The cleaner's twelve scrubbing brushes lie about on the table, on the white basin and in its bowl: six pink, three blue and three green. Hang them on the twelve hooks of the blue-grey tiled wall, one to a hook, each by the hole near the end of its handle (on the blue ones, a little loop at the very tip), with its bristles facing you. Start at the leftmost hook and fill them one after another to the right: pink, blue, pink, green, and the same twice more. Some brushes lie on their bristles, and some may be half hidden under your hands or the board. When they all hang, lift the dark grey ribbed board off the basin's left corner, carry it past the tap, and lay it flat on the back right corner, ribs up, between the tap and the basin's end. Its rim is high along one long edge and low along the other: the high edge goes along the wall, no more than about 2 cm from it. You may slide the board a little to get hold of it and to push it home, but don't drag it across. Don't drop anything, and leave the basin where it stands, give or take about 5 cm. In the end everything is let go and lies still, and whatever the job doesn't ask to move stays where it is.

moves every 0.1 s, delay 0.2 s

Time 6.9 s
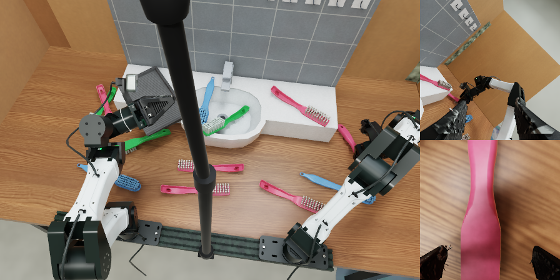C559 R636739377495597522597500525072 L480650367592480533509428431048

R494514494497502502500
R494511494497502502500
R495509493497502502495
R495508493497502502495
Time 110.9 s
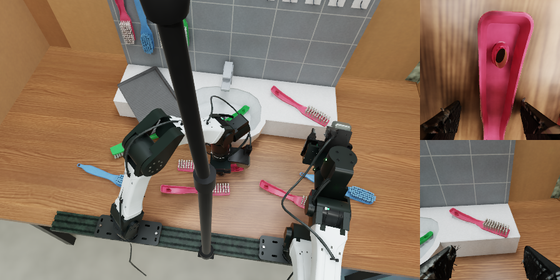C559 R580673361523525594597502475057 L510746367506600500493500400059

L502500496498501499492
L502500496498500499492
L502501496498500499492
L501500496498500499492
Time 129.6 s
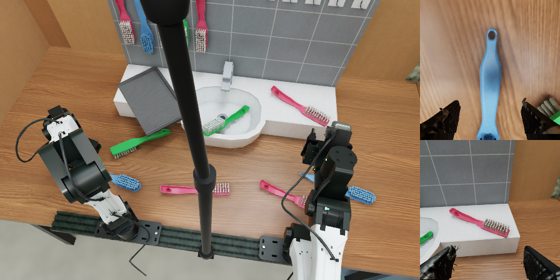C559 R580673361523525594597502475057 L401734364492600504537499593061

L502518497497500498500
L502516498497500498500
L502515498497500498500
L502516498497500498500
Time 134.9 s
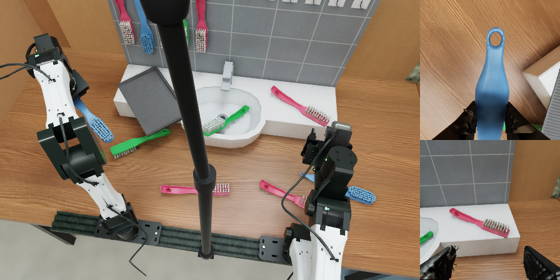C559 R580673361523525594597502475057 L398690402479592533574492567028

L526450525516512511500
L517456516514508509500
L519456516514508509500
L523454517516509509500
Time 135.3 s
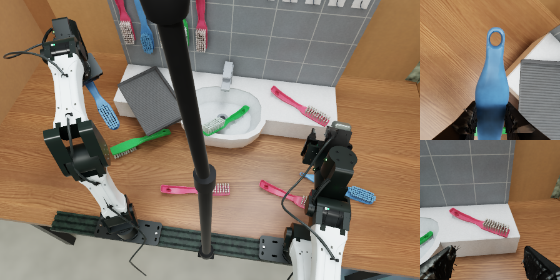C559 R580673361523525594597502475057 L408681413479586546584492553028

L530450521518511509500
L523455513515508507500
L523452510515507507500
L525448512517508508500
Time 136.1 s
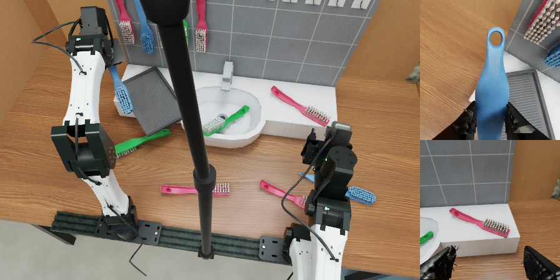C559 R580673361523525594597502475057 L425672426483574565594493533028

L534442507520509506500
L526446502517507505500
L525446499516506504500
L527444500518506504500
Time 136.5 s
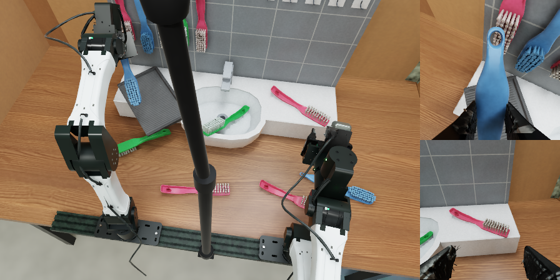C559 R580673361523525594597502475057 L435667431487567573597494523028

L534440502520508504500
L527446498517506503500
L527448495517506502500
L530448495518507502500
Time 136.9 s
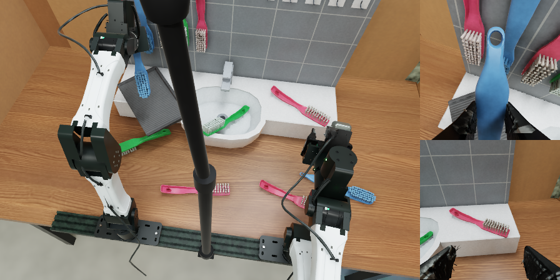C559 R580673361523525594597502475057 L446661434492559580599494514028

L537449494519509502500
L528457492515507502500
L527468490514506502500
L530474490515506502500
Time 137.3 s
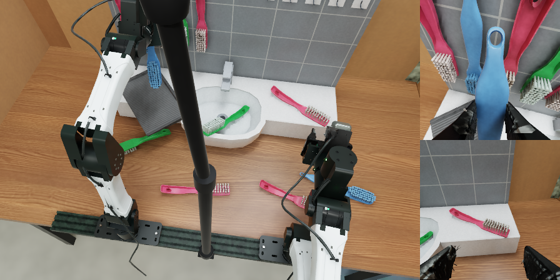C559 R580673361523525594597502475057 L458654437500548588600494504028

L538476488516508502500
L528476487513506501500
L526479486513505501500
L528481486515505500500
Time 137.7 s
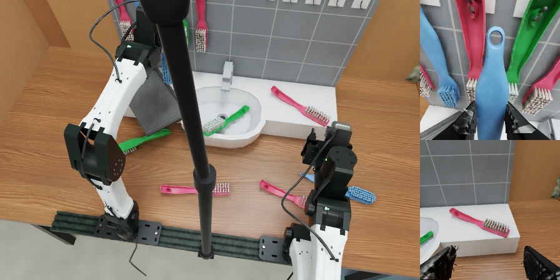C559 R580673361523525594597502475057 L470653438508537593600495494028

L535485484515507500500
L526485485511506500500
L523487485512505500500
L526486485514505498500
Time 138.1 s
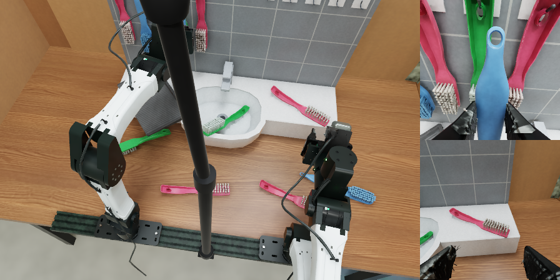C559 R580673361523525594597502475057 L483655437515527595599496485028

L533492483514507499500
L525490485511505499500
L525488492511505499500
L527486499512505499500
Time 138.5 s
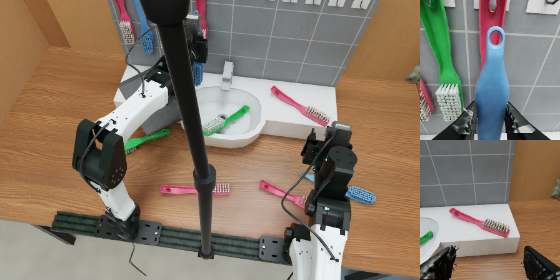C559 R580673361523525594597502475057 L494658435523516596597497477028

L532491502511506500500
L526500502507505501500
L518488512505503501500
L512473522504502500500
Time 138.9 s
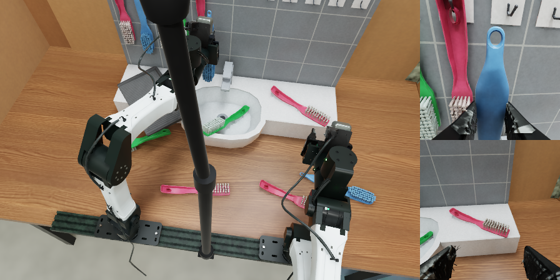C559 R580673361523525594597502475057 L503657436529505596596498471028

L508466518505501499500
L503464507506502498500
L498468500506501498500
L498472499505501498500
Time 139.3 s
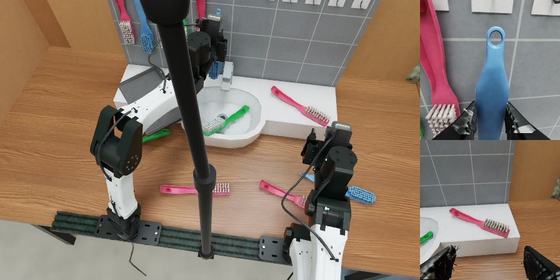C559 R580673361523525594597502475057 L508659441530506595595500470028

L498473499505501498500
L498473499505501498500
L498476502505501498500
L499483504503501499500
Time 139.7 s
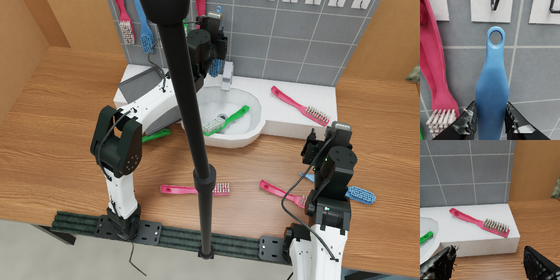C559 R580673361523525594597502475057 L508656441531505595595500469028

L500489506
L502496506
L502502504
L502504502
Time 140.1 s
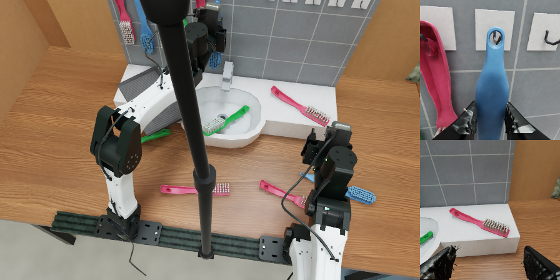C559 R580673361523525594597502475057 L508650443531500595595499469028

L501502501
hold
hold
hold
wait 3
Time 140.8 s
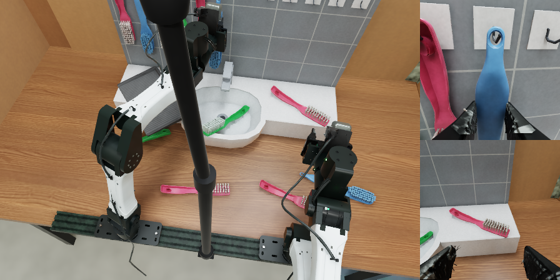C559 R580673361523525594597502475057 L508650443532501595595499468028

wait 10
L502501503
L503500505
L503501505
L502501503
hold
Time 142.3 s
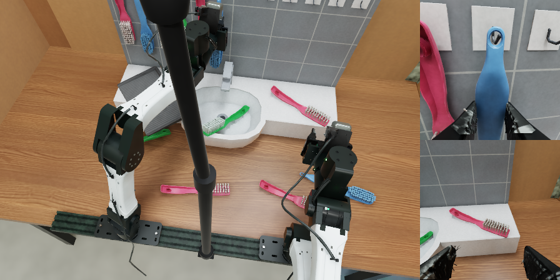C559 R580673361523525594597502475057 L509651444532501595595499468028

hold
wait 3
L501499502501500501500
L502498504502500503500
L503500506502499502500
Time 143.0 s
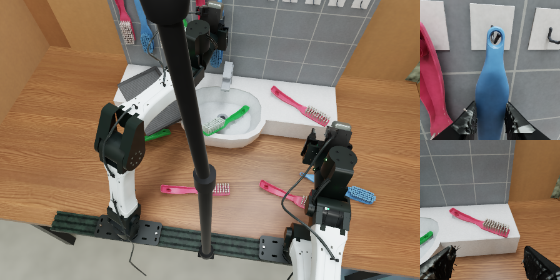C559 R580673361523525594597502475057 L509651445532501595595500468028

L503503507
L502503506
L501502506
L501504507
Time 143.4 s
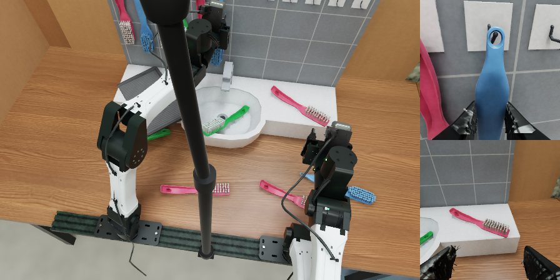C559 R580673361523525594597502475057 L510651447532501595595502468028

L500504507500499501500
L500503507
L501503507
L501503506
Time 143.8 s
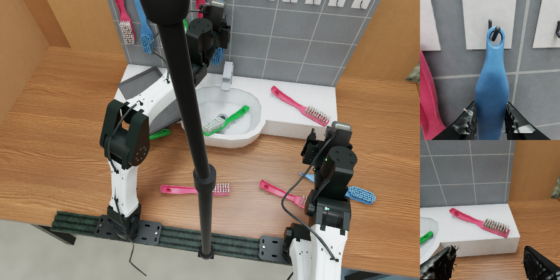C559 R580673361523525594597502475057 L511652449531501595595502469028

L500503504
hold
hold
hold
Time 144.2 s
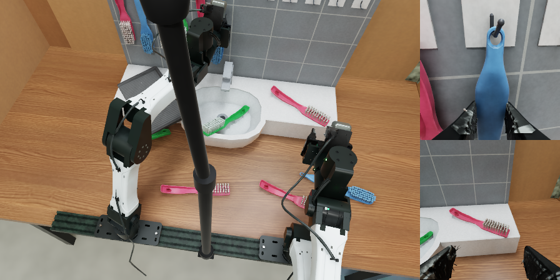C559 R580673361524525594597502475057 L511653451531501595595503469028

hold
L500499500500500500518
L501500500500500500518
L501500500500500500510
L500503500
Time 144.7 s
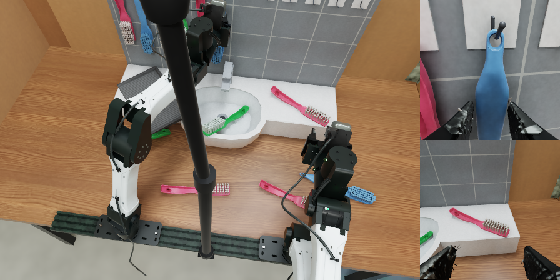C559 R580673361524525594597502475057 L511652451531501595595503469040

L501503500
L500503500
L500503500
L500503500
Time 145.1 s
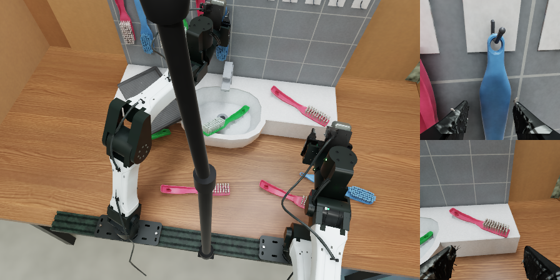C559 R580673361524525594597502475057 L511652451531500595595503469045

L500503500
L500503500
L500503500
L500503500
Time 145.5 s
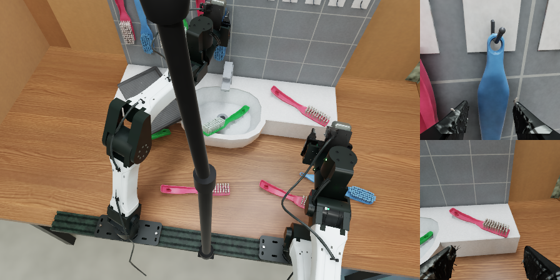C559 R580673361524525594597502475057 L511652451531500595595503469045

L500503500
L500503500
L501503500
L500503500
L500503500
L500503500
L500503500
L500502500
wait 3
R500502507497496499500 L496501488
R500504515494492497500 L493501477
R499506523491487496500 L486495464500499499500
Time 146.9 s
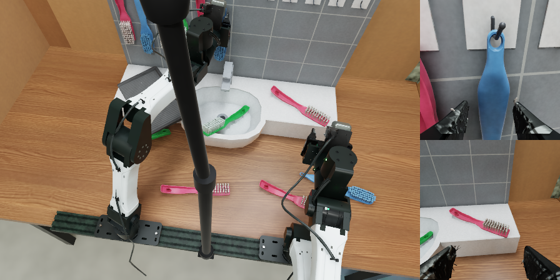C559 R580673361524526594597502475057 L511654451531501595595503469045

R496500526491483495500 L479475455504498497500
R494495523494482495500 L479464456506498495500
R493494523495481494500 L477469459505497495500
R493496524494480494500 L474482462502496497500
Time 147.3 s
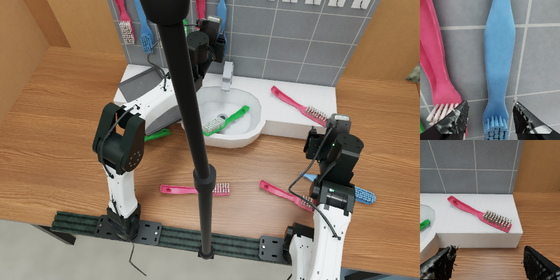C559 R582678368517538591599498483057 L506662442530507595595504469045

R493496523494481495500 L474490466501496497500
R493497523493481495500 L471490467501495497500
R494498523493481494500 L468491467501494497500
R495495522495482494500 L468490469501494496500
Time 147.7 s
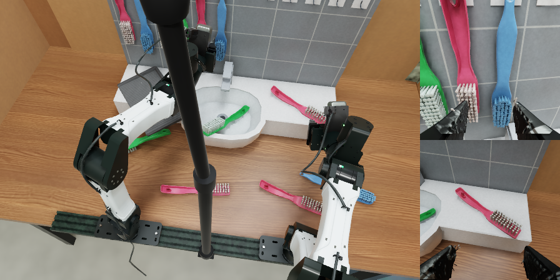C559 R582681376503547588600494500057 L499661431529508595596505471045

R496497522494482494500 L466491469500494496500
R497497523494482494500 L463494470499493496500
R498497524495483495500 L464495472499493497500
R498497524495483495500 L464496472499493497500
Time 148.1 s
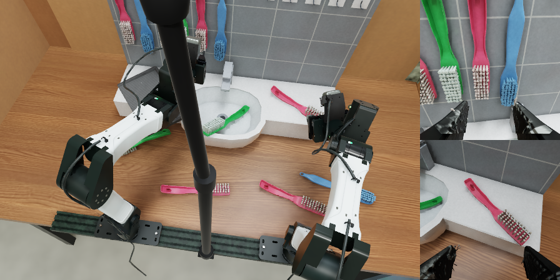C559 R581683384491557581598492516057 L490663422526510596596504473045

R498498524494482495500 L463498471499493497500
R498498524495483495500 L464498473499493497500
R498499524495482495500 L464498473500493496500
R498499525495482495500 L464499472500493497500
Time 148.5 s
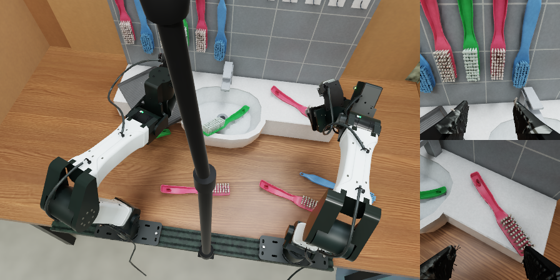C559 R582685391482567572595492531057 L480666413521515597597504478045

R497499525496482495500 L466501473499494497500
R496500525495482495500 L466500473499494497500
R494501526494481495500 L466501472499494497500
R494501526495481496500 L469501473499495497500
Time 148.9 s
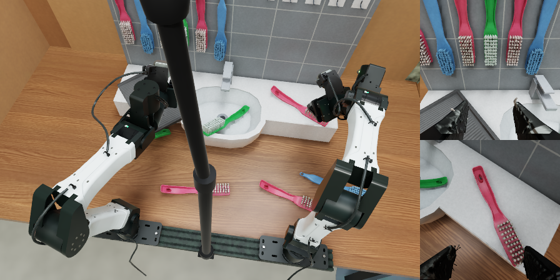C559 R583688398475575561589492545057 L469670404516518597599503483045

R495503527495481496500 L470501472499496497500
R496504527495481496500 L471503471499497497500
R495505527496482496500 L474503473499497497500
R492516527495484496500 L475502474500498497500
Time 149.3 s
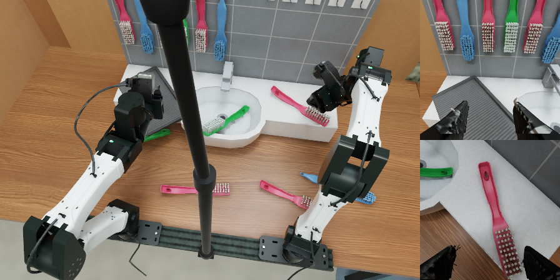C559 R583689405468582548580496560057 L458673395509522597599503490045

R491523526495486496500 L478503476500498497500
R490527523495488496500 L481503478500499498500
R491525518495491497500 L486501482500500498500
R492520513497493497500 L489501485500500499500
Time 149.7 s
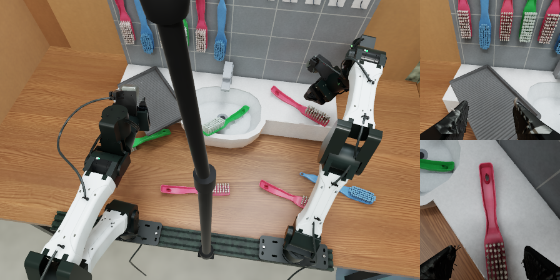C559 R581695414465586537571499571057 L448676387504524597600502495045

R492516510498495498500 L493500487
R492514507498496499500 L494499489500501499500
R492513506498497500500 L495500491
R492513506 L496498492
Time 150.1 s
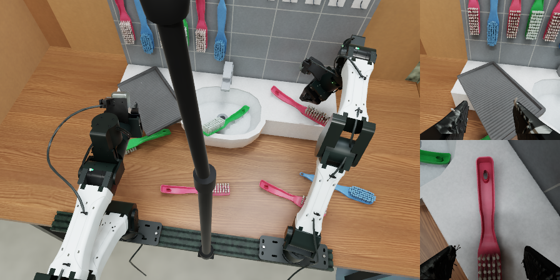C559 R580701417465588531567500574057 L444676383503525597600501497045

R492513507 L497497492
R492514506 L498499492501501500500
R491517504497498501500 L498499492
R492517502496498501500 L498498493
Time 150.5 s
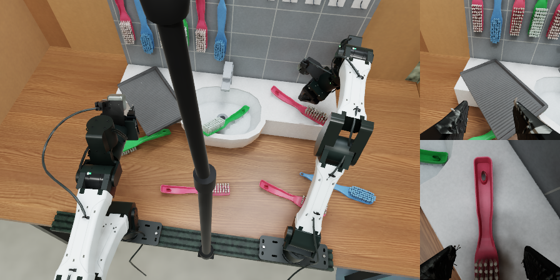C559 R579702419466588532566499575057 L441677381502525597600500497045

R492516501496498501500 L499497495
R493513501496498501500 L501497496
R493511500497499501500 L501498496
R493510501497499501500 L500497496
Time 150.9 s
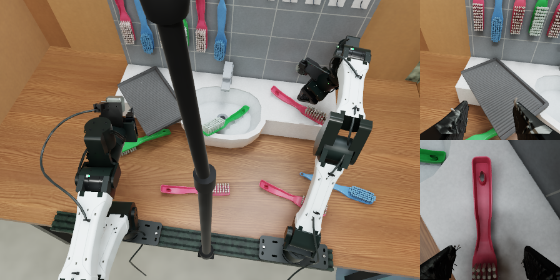C559 R579704419466589531566499575057 L441677380503526597600500497045

R493508500498498501500 L500497496
R494508500 L500497497
R497506500 L500498498
R498504499
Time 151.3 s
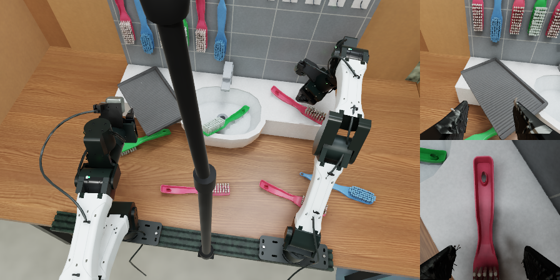C559 R578705420465589530565500576057 L441677379503525597600500497045

R499502499
R499501499
hold
hold
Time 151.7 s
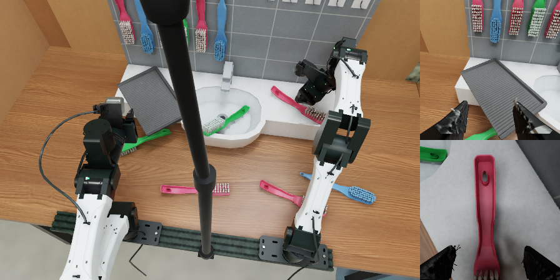C559 R577706420465589529565501576057 L441677379503525597600500497045

R492511504
R486519508500499502500
R483521509
R486515507500500503500
R491513505
R494511505
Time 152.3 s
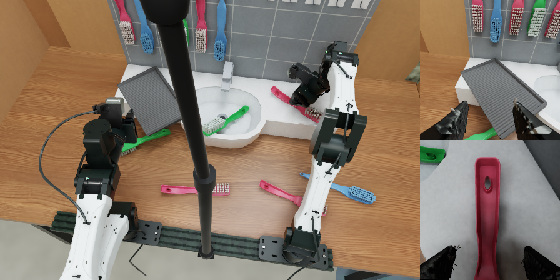C559 R573712422464589528563501578057 L441677379503525597600500497045

R494510505
R494509504
R494508504
R495508504
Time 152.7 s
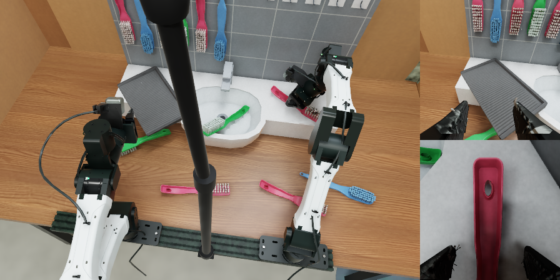C559 R571716423463589528563501578057 L441677379503525597600500497045

R495508504
R495508504
R497505503
R498502502
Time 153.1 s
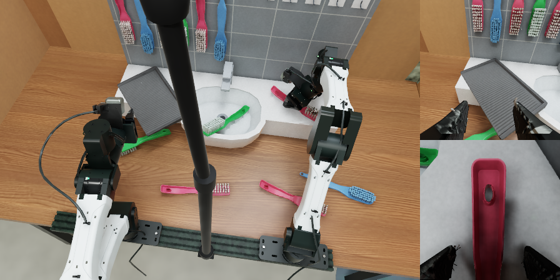C559 R570719424463589528563501578057 L441677379503525597600500497045

hold
R499500502500501501495
R499500502500501501495
R499500502500501501492
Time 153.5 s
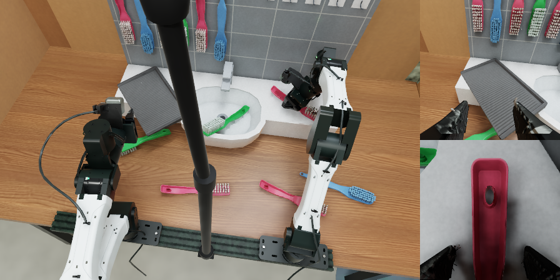C559 R569720424463589528563502578056 L441677379503525597600500497045

R499500502500501501492
R500500501500501501492
R500500501500501500492
R500500501500500500492
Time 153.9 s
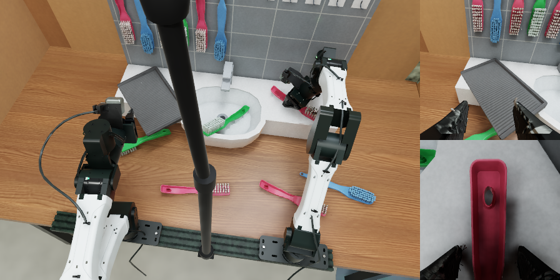C559 R569720425463588528563502577045 L441677379503525597600500497045

R500500500500500500492
R500500500500500500492
R500500500500500500492
R500500500500500500492
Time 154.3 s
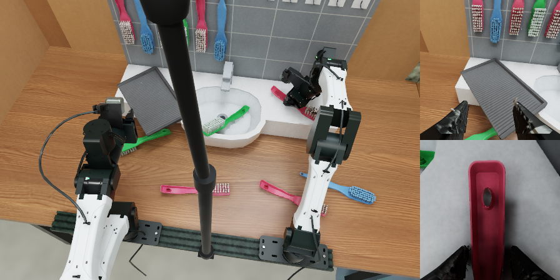C559 R569720425463588529564502577033 L441677379503525597600500497045

R500500500500500500492
R500500500500500500492
R500500500500500500495
R500500500500500500495
